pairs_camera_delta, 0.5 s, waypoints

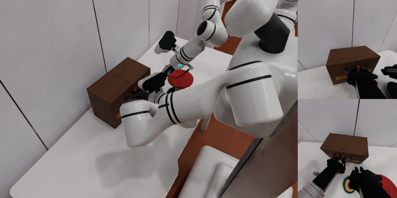R 35 -80 961, -48 38 79, 42 -69 59, 14. L -53 -29 956, -53 -19 82, 79 -46 40, 15. Camera 849, 0 -66 -76

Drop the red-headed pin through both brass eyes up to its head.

R: position x=+0 y=+0 z=+0 rotation rx=+0.0 ry=+0.1 rz=+0.0 | L: position x=+0 y=+6 z=+6 rotation rx=+0.2 ry=-0.1 rz=+0.0 grip=-9
